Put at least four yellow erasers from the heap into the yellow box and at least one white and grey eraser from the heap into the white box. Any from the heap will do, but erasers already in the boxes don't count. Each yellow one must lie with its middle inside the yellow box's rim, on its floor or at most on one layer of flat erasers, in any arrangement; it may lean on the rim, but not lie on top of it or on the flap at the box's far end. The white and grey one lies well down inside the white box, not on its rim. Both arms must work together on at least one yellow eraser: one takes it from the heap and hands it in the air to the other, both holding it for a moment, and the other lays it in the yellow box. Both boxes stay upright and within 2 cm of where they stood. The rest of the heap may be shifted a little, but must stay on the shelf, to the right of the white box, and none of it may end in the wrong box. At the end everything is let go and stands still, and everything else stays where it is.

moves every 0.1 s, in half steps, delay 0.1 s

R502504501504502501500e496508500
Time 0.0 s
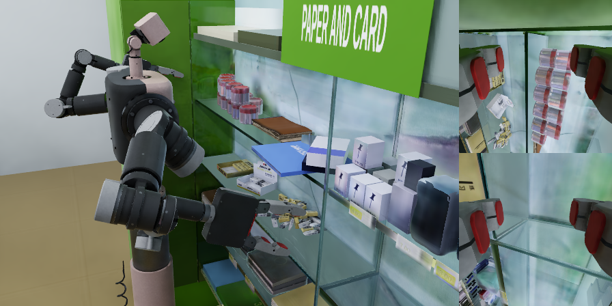C520 R542655515587538531534407516106e464593428 L438593727584539538536408514106e323605681

R509512506517512507500e483528506
R519526516534520512500e471558514
R526534536552526516500e466580525
R530534564566528522500e466600542
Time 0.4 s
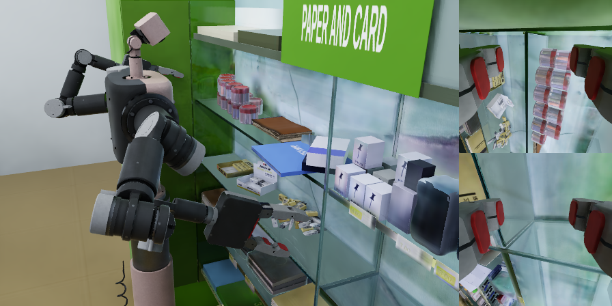C520 R545660518587539530542409495105e460602431 L438594727584539538536408515106e323605681

R534522604578526525500e476614561
R533506638584522527500e491620581
R532478672590514527500e509616596
R526448689588506527500e521600603
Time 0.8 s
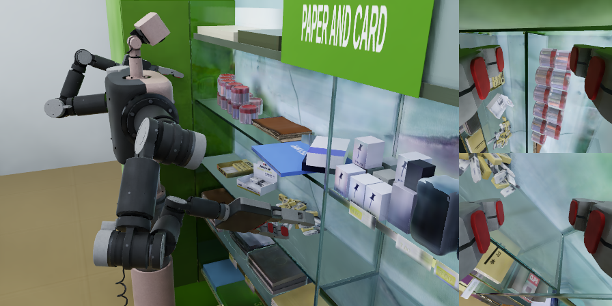C520 R551664542585538537553440440105e456625444 L438593727584539538536408514106e323605681

R516424687580500526500e529582604
R506412668569494521500e533560595
R497418630552492514500e527538573
R496444576531494508500e516520545
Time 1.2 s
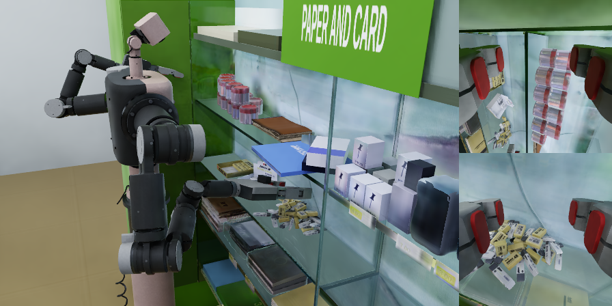C520 R553650580578526557561492421105e461641463 L438593727584539538536408514106e323605681

R500476528512498503500e507508520
R500494504
hold
hold
